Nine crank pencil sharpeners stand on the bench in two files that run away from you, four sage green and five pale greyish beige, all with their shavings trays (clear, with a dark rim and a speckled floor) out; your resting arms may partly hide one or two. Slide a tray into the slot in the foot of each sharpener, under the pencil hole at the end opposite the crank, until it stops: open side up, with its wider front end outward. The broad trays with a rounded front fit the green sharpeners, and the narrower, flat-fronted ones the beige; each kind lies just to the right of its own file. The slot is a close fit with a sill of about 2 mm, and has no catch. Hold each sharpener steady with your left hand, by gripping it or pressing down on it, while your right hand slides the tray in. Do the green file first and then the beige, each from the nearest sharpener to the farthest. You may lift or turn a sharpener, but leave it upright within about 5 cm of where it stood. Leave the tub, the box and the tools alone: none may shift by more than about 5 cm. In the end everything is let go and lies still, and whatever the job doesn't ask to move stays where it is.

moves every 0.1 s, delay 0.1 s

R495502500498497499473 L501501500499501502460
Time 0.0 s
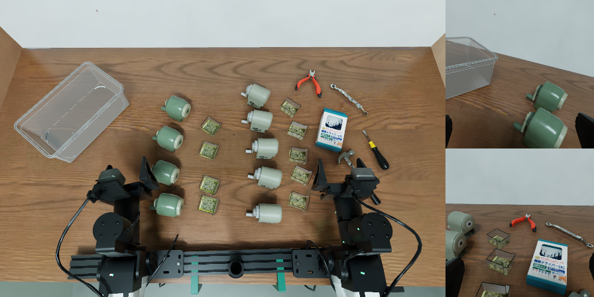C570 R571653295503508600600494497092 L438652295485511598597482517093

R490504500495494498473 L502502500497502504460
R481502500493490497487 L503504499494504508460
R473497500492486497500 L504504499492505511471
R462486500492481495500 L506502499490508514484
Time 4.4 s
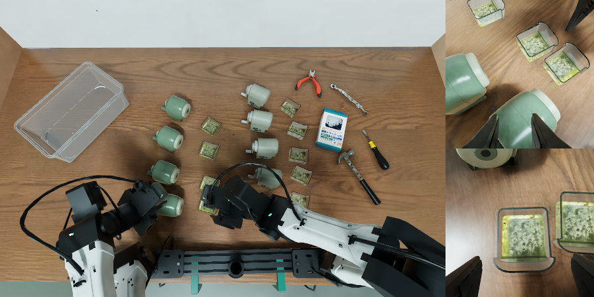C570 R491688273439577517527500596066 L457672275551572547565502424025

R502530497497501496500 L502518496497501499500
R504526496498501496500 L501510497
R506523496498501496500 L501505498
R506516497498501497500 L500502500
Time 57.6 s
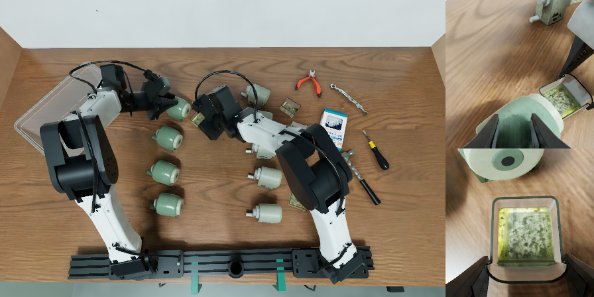C570 R482694342449578537560502580054 L461678355578551536543498410024

R490501500500497501490 L487550489488495511500
R490500501 L488550489487495511500
R490499502500498501490 L488550489487495511500
R491499502 L488550489487495511500
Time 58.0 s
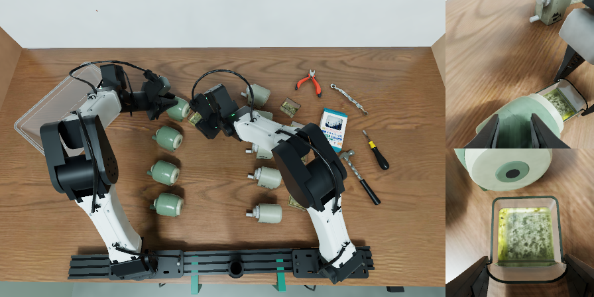C570 R480695343449578536559502580054 L461678355578551536543498410024

R492497501 L488550489487495511500
R493495501501499501490 L488550489487495511500
R493492502 L487550489488495511500
R493490503502499502490 L487550489487495511500
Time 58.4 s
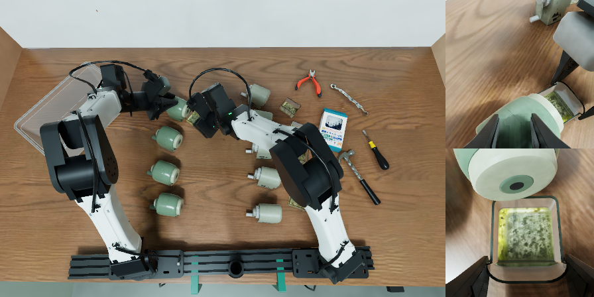C570 R478695344449578536559502581054 L461678355578551536543498410024

R492488504503499503490 L488550489487495511500
R491486505503499504490 L488550489487495511500
R492486505503499504490 L488550489487495511500
R489486506503499504490 L488550489487495511500
R487485507503499504490 L487550489487495511500
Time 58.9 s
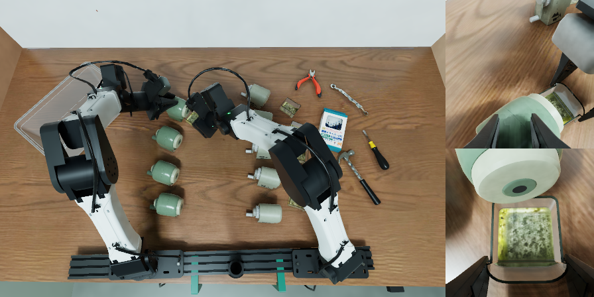C570 R478695344449578536559502581054 L461678355578551536543498410024

R488484507503499504490 L488550489487495511500
R488485507503499504490 L487549489488495511500
R488487506503499503490 L488550489488495511500
R487488503502498503490 L488550489487495511500
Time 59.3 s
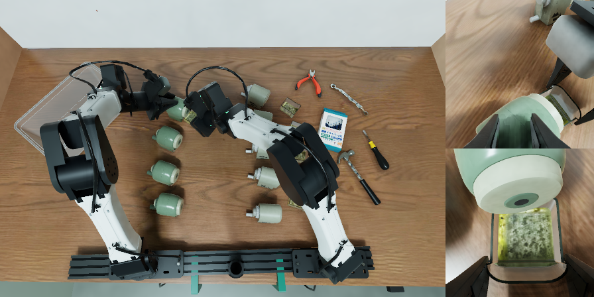C570 R476695345448578536559502581054 L461678355578551536543498410024

R488490499501496503490 L488550489487495511500
R489492497501495503490 L488550489487495511500
R489494495501494503490 L488550489487495511500
R489494494500494503490 L488550489487495511500
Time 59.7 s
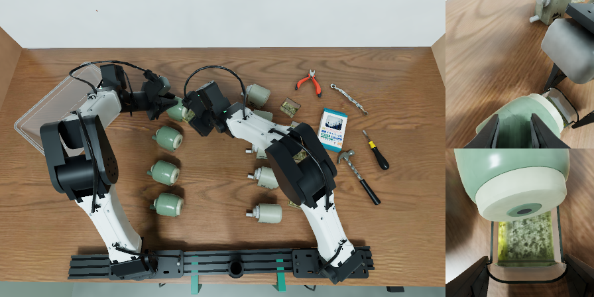C570 R475695345448578536558502581054 L461678355578551536543498410024

R489496492500493503490 L487550489487495511500
R489497491500492503490 L488549489488495511500
R488498490499491503490 L487550489488495511500
R490499492500490502490 L488550489487495511500
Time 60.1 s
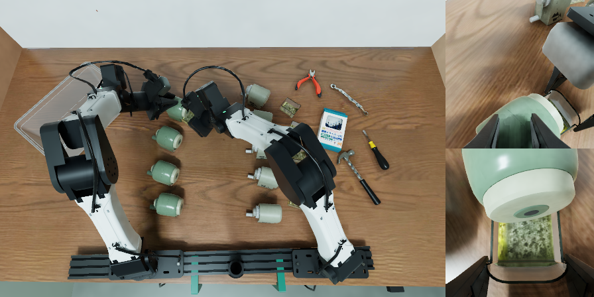C570 R474695345448578535557502582054 L461678355578551536543498410024

R492499495500489502490 L488550489487495511500
R494499497500489503490 L488550489487495511500
R495500498500487503490 L488550489487495511500
R496500500500485502490 L487550489487495511500
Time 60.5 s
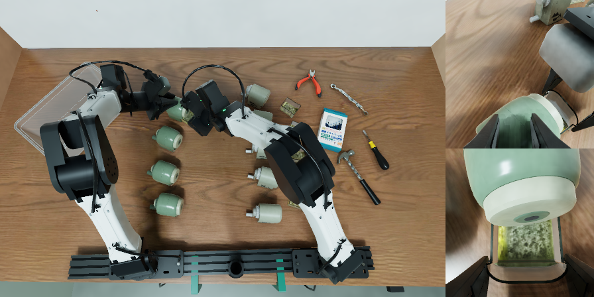C570 R474695346447578534554501584054 L461678355578551536543498410024

R496500501500484502490 L487550489487495511500
R496500502500486502490 L488550489488495511500
R497500502500489502490 L488549489488495511500
R498500503500491502490 L488550489487495511500
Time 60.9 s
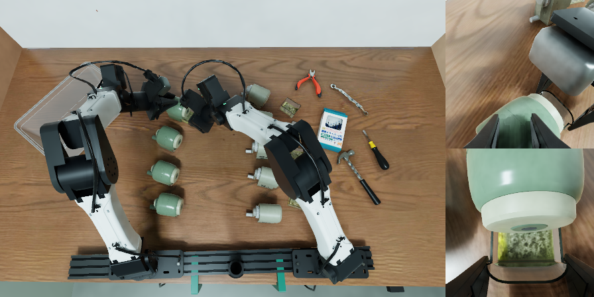C570 R473695347444578527545501590054 L461678355578551536543498410024

R500500502500493502490 L488550489487495511500
R498500501500495502490 L487550489487495511500
R495500500500496501490 L488550489487495511500
R493500499500497501490 L487549489488495511500
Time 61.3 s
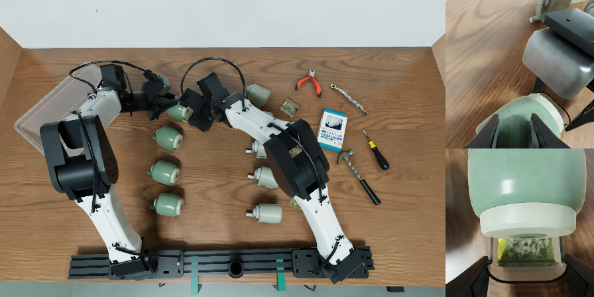C570 R472695348443578526542501591054 L461678355578551536543498410024

R494500499500497501490 L487550489488495511500
R494500500500497501514 L488550489487495511500
R493500500500497502511 L488550489487495511500
R496498499501497503507 L488550489487495511500
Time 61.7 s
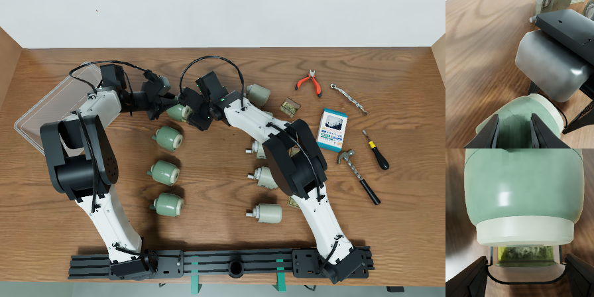C570 R471695349442578526542501591061 L461678355578551536543498410024

R500497497501498504500 L488550489487495511500
R503496496501498504500 L488550489487495511500
R508497493500498504500 L488550489487495511500
R509490494501499505500 L487550489487495511500
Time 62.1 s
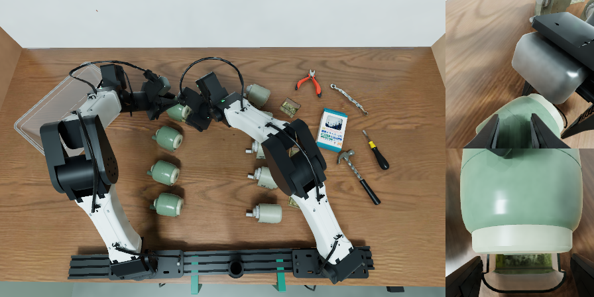C570 R471696349441576527541500591065 L461678355578551536543498410024

R508482496502499506500 L488550489488495511500
R510477497503500507500 L488550489488495511500
R511475499503500507500 L488550489487495511500
R511475499503501507500 L488550488487495511500
